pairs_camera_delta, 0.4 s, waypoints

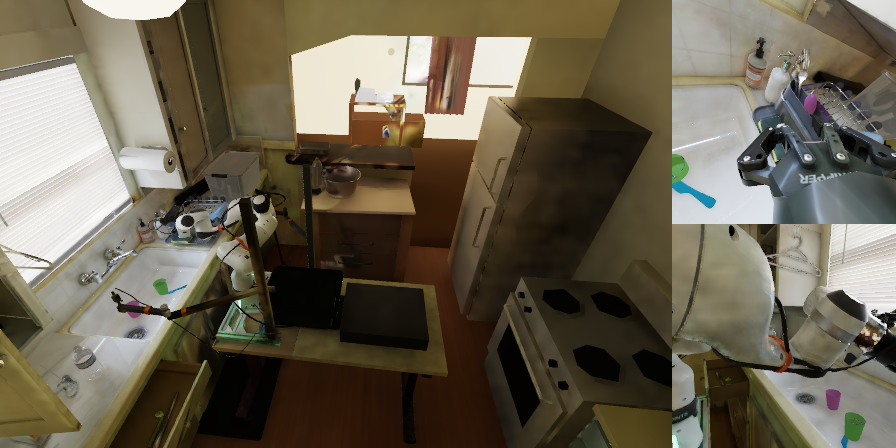R -1021 3 2162, -55 5 83, 51 -77 39, 42. Camera 1427, 0 -82 -57

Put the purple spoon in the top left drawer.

position x=+1 y=-29 z=+6 rotation rx=+0.7 ry=-0.5 rz=+3.0 grip=-1
